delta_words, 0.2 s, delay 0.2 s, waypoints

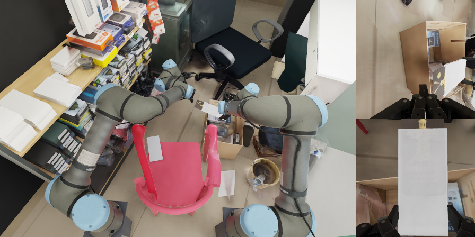R 328 1081 791, -39 92 11, 28 0 96, 82. L 124 1028 862, 53 84 -16, 80 -55 -24, 0. Camera 1399, 2 82 57, 100 -3 0

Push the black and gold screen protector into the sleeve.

R right 14 down 1 away 5 tipaway 0 close 10 L right 14 down 7 near 5 tipaway 0
